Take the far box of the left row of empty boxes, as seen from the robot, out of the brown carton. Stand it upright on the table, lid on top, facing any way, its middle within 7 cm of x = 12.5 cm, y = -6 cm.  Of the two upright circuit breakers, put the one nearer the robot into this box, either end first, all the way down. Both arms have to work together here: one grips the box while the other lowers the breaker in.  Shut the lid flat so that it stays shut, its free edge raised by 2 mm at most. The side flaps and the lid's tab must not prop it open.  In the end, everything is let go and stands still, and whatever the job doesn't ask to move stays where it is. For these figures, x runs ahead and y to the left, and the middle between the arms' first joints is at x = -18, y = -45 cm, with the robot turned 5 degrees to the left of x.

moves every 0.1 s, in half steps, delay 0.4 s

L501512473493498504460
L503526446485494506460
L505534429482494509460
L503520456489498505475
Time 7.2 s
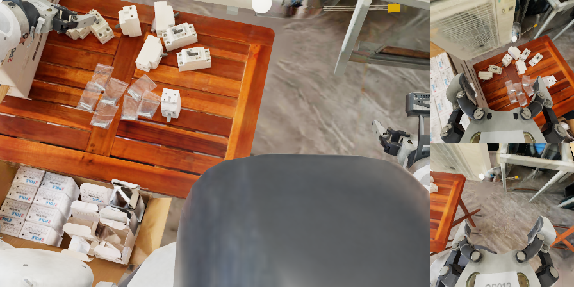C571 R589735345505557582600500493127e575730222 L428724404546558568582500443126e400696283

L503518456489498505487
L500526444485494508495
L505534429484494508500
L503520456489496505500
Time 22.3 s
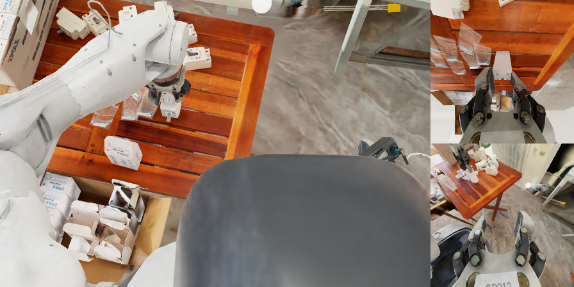C571 R559744331445540574582507557062e588724206 L473767369500600499599500485034e421681314

hold
hold
R475506490505484503500 L487496489500486494490
R451514477510468506500 L475492482503472487490
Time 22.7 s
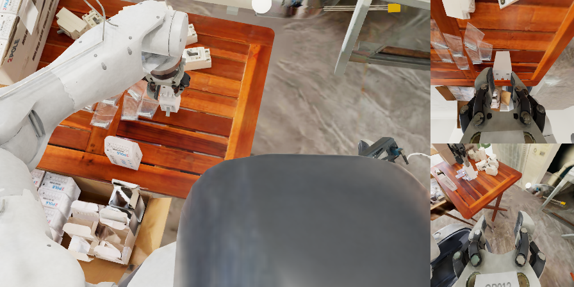C571 R559744331445540574582507557062e588724207 L473760370500600500599500484034e418678314

R444522473510464506500 L466490478502466485490
R444522475508464506500e555484523 L469488475502466483490
R442520475508464506500e564482531 L471486476502466483490
R443524471509462504500 L469486475502466485490
R440522474510462506500 L473486476501466489490
R442518482510462506500e551486561 L476486477500466494490
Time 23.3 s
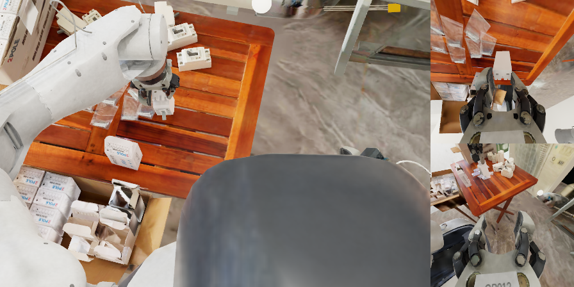C571 R548747326427531561566507575062e592723209 L468758366510599503599490507034e409679308

R439520487510464506500e558480574 L481488482498466499490
R437526489509466502500 L484490485495464503490
R430526499504480501500 L469490493494464510490e492354549
R428522510502494500500 L453490493493460514490e497376536
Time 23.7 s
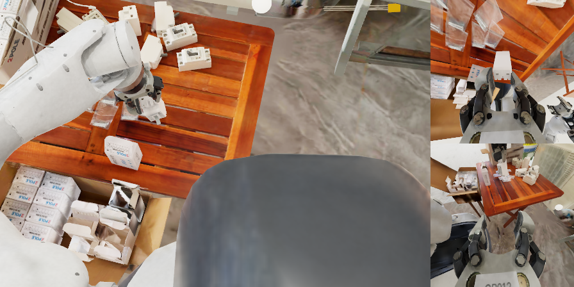C571 R537750320413525543546504589062e599722216 L463755362516598507594483528034e401678301

R427520512e490506535 L447492495493460514490e500402525
R453512510e513494534 L458492498497474511490e501436514
R455514509 L473492501500482508490
R442518517 L488492495499480504490
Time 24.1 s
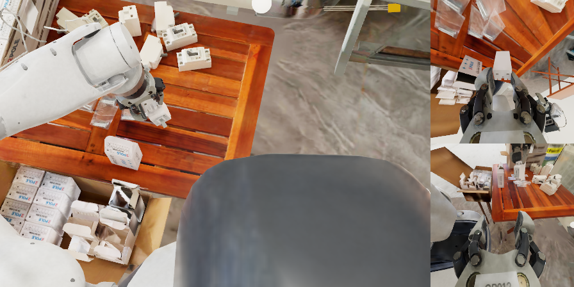C571 R524755319406521528529500596062e604720227 L464753359518598506588481544034e398666304

R428518518 L490492492497478505490
R452512516e493502537 L491494498497486505490
R452512516e496498540 L491494498499486504490
R445518518 L493492496497480503490
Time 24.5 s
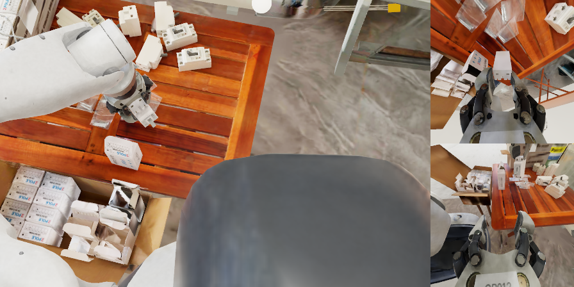C571 R511759321406521528529500596062e601722234 L458752357511599506577488563034e398654307

R428518518 L490490492497478503490e503478503
R452512516 L491492498499486502490e505474505
R454512516 L491494498499488504490
R443518520e466504537 L493492496497482505490
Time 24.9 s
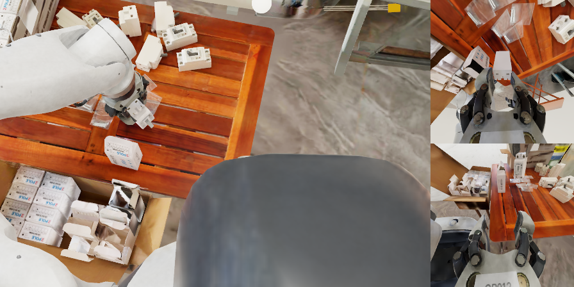C571 R502762324406521528529500596062e597724239 L457751356508600504569491571034e399652307

R429516522e455504544 L492490494497478505490
R452512516 L495492497499486502490e508474506
R452510516 L493494498499486502490e510468506
R444514522 L491492496497480505490
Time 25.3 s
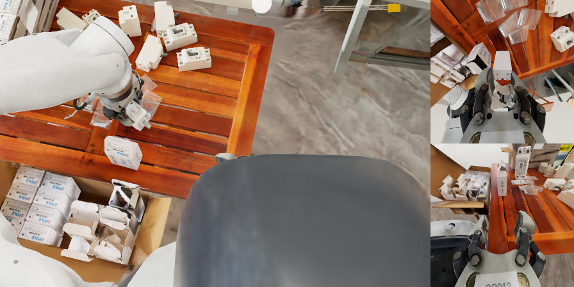C571 R489766327406521529529501596062e589726245 L455750354505600502558495581034e399647308

R431510521 L488490495497478505490
R453508518 L493492498499486502490
R463508516 L496494499500488502490
R465508517 L495494497499488502490e509476504
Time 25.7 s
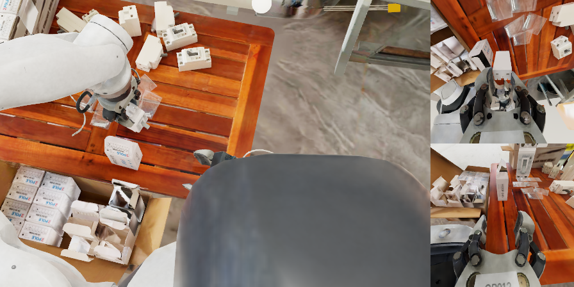C571 R478769330406521528529501596062e581727251 L453748353503600500547498588034e400644308

R464504513 L495494497499490502490e510474506
R472504513 L494494500500492502490
R478504512 L496496499500494502490
R482502511 L496498499498494500490
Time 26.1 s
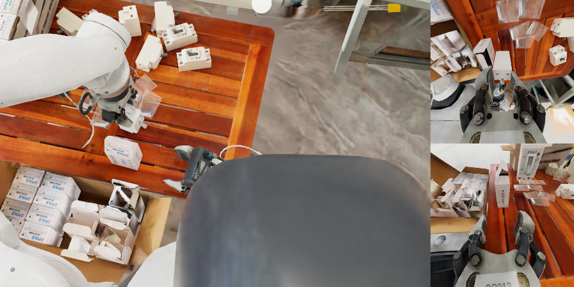C571 R470771332406521528529501596062e573726255 L452747352502600499538500592034e400642308

R485500508 L498498500500494500490
R485500508 L496498501500494502490e509482504
R486500510 L498496500e512480505
R486500510 L496496501500496502490
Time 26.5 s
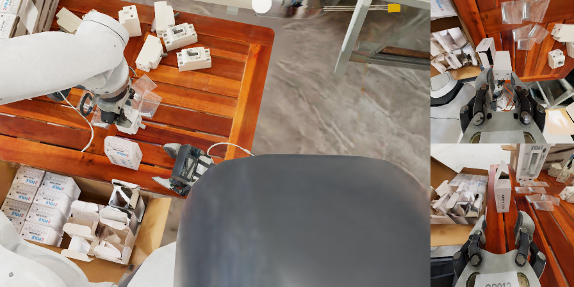C571 R465772334406521528529501596062e568726259 L452746351501600498533502594034e401639309

R490500509
R495498505
R499498504
R501496504
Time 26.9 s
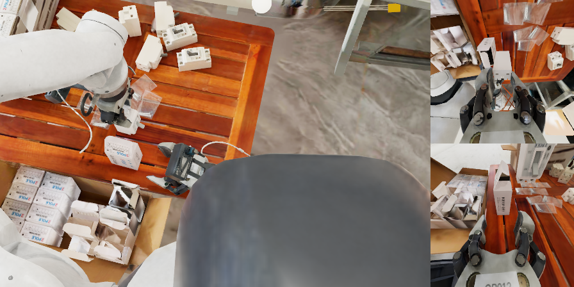C571 R462773335406521528529501596062e565725260 L451746351501600498529502596034e403637309

R501496504
R499498504
R499498504
R499498504
R499496504
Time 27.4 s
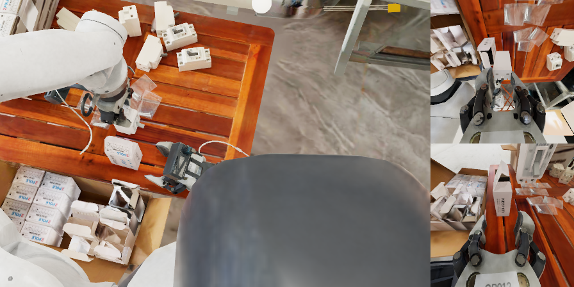C571 R461773335406521528529501596062e564725261 L451746351500600498529502596034e403637309

R499496504
R499496504
R499496504
R499496504
R499496502
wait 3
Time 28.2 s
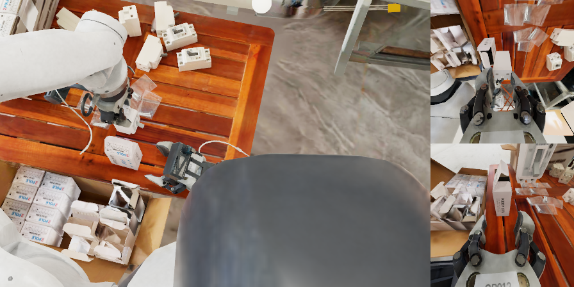C571 R461773335406521528529500596062e564725261 L451746351500600498529502596034e403637309

hold
R481504507
R464508511
R465506509
R475510508500498500500
R479510507
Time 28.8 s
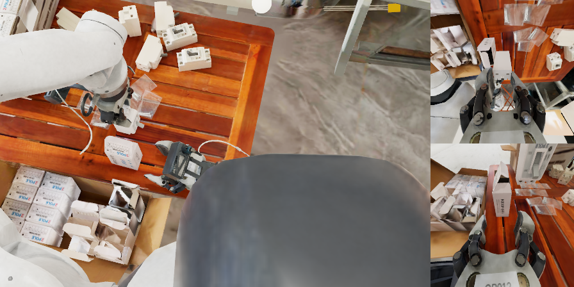C571 R460773336406521528529500596062e562724262 L451746351500600498529502596034e403637309

R479508507
R483508506
R485506506
R491504504500498498500
